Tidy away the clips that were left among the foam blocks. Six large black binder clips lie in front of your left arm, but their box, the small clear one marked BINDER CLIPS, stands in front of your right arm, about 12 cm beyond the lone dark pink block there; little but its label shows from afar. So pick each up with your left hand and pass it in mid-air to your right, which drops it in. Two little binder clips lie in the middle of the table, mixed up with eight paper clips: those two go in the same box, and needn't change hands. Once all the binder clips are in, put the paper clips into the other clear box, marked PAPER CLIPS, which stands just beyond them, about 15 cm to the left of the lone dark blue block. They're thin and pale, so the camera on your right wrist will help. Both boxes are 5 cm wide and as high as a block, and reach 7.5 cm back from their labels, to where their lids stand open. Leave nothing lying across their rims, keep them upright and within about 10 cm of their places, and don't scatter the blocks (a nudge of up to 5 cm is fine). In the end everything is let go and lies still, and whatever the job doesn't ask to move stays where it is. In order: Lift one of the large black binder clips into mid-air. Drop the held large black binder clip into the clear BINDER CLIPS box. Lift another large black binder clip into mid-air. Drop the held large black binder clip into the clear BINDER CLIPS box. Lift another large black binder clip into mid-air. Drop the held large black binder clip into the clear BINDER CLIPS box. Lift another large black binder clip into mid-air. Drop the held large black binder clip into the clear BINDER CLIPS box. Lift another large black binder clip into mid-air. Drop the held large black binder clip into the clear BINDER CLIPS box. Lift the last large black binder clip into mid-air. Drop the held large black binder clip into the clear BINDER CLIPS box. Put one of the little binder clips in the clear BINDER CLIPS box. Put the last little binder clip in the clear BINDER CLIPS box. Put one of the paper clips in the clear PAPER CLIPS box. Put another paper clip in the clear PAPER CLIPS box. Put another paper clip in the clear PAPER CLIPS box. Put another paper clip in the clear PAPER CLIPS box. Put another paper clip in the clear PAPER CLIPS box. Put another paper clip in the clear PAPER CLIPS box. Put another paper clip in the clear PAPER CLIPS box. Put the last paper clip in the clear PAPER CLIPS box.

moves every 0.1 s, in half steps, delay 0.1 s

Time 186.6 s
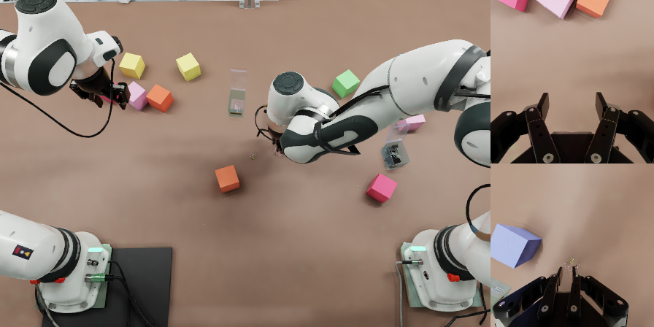C569 R523751365501600500540499408026e598606318 L406700373500600500599500489063e369587268

R526488490501512502500
R524488489500510500500
R519490489500506500500
R511494492
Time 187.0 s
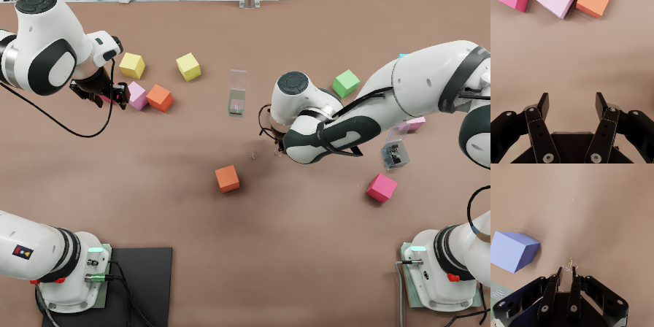C569 R526750364500600500535500406026e599605317 L406700373500600500599500489063e369587268

R504500495
hold
R496506502
R495506503
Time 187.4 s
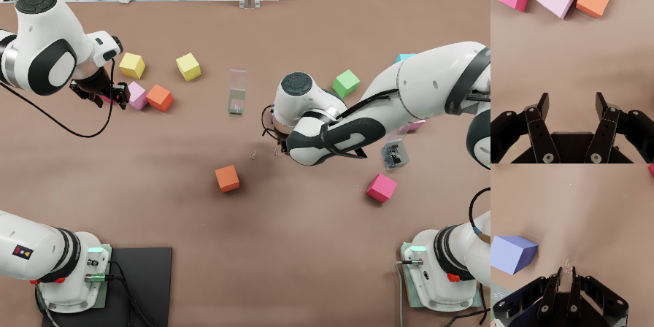C569 R527749363500600500534500406026e600604315 L406700373500600500599500489063e369587268

R495504503
R495504503
R495504503
R495504503
R495504503
R495504503
R498512505
R501520506
R509534509
R516546512
R515542510
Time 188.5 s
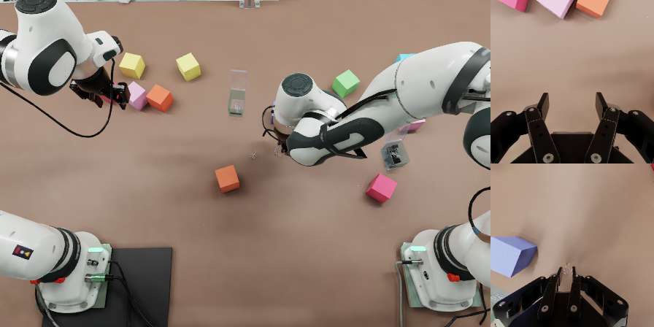C569 R528752363500600500533500406026e599605316 L406700373500600500599500489063e369587268

R512532509
R507522505
R503514505502498499500
R503510505502502499500
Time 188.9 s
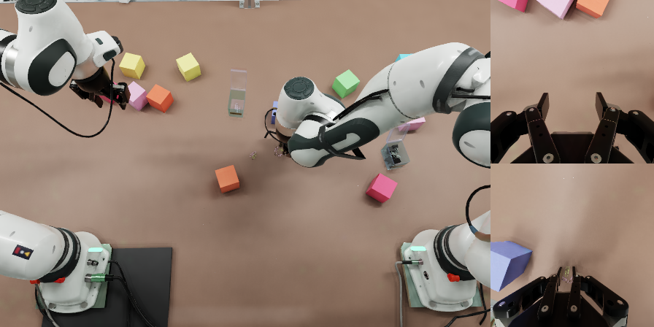C569 R529756364500600499532499405026e598607318 L406700373500600500599500489063e369587268

R503508505502504499500
R503508505502506499500
R500506504502506499500
R499506503
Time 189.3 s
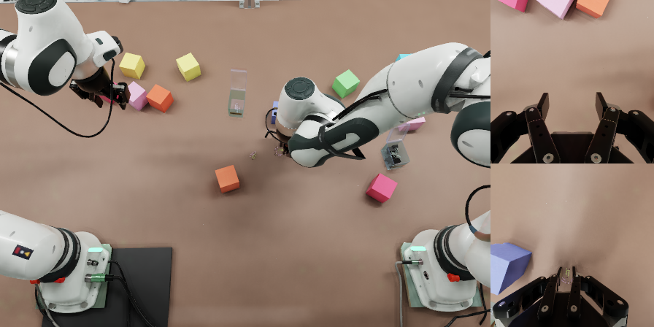C569 R529757364499600499530500405026e598607319 L406700373500600500599500489063e369587268

R499504503
R501504502
R501504502
R501504502502498499492
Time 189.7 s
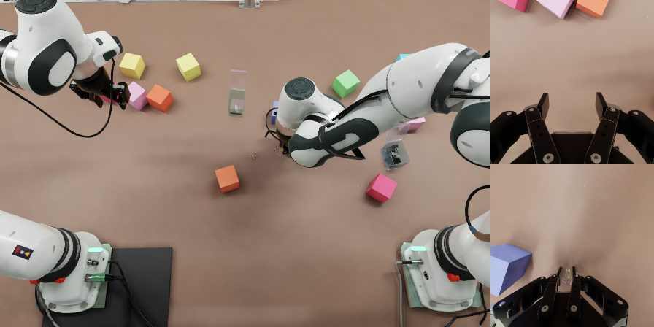C569 R529757364500600500529500404026e598607319 L406700373500600500599500489063e369587268

R501504502502496499492
R501504502502494499486
R502504499499492498494
R502504499499492498488
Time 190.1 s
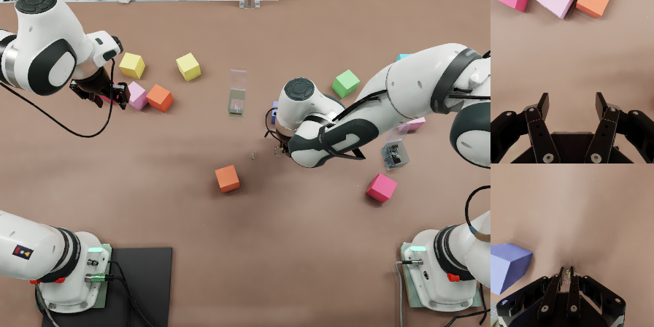C569 R529757365500600500530501405013e598607318 L406700373500600500599500489063e369587268

R503504501499490498494
R503504501499490498487
R503504501497488499493
R503496501497490499494
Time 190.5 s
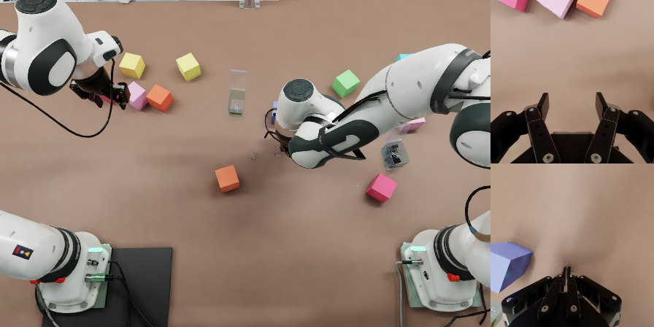C569 R529757364500600501532501405006e598607318 L406700373500600500599500489063e369587268

R503488501497492499494
R497452506497488499494
R489416513497482499494
R459382541497460499494
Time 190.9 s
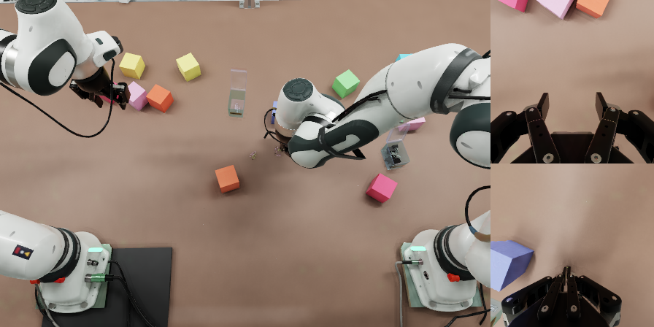C569 R528756365500600501534501406006e598607318 L406700373500600500599500489063e369587268

R435356565497442499494
R410374590498422501494
R395406603496412500494
R383450612496404500494
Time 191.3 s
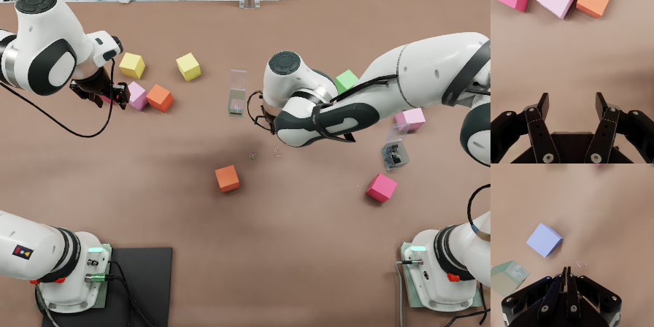C569 R517736377500600502564502423006e598608320 L406700373500600500599500489063e369587268

R373488617495402498494
R367510620493404499494
R368518622491406500494
R390512603492426502494
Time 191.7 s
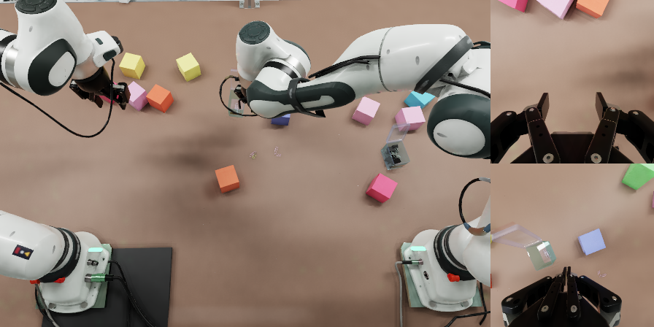C569 R500735392502600502593499463006e592621328 L406700373500600500599500489063e369587268

R413504582495444503494
R445494550495464503494
R466486525496478502494
R482478510496488502494
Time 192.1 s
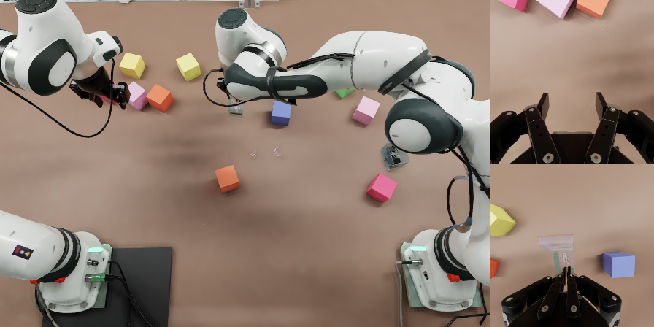C569 R490738402501600502599500484006e585636334 L406700373500600500599500489063e369587268

R493474504496492502494
R498474501496492500494
R500476500496492500494
R498480501496494502494
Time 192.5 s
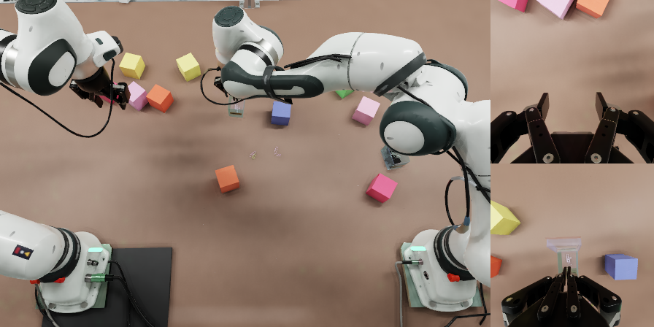C569 R489737402501600501599499486006e584638335 L406700373500600500599500489063e369587268

R499490503
hold
R504502500
R502504499
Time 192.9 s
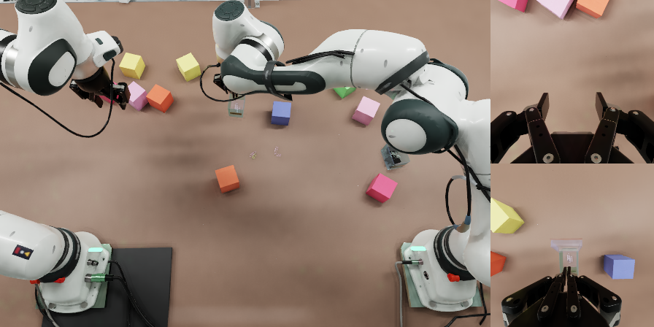C569 R489735403500600500599500487006e584638335 L406700373500600500599500489063e369587268

R500504496
R500504496
hold
hold
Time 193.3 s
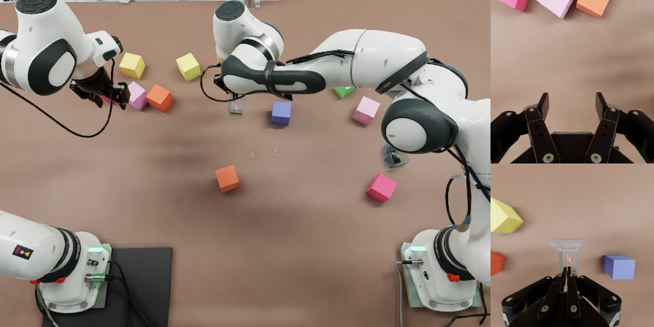C569 R489735403500600500599500488006e584638335 L406700373500600500599500489063e369587268

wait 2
R502506499
R502512499
R502532499
R502550499
R501560502
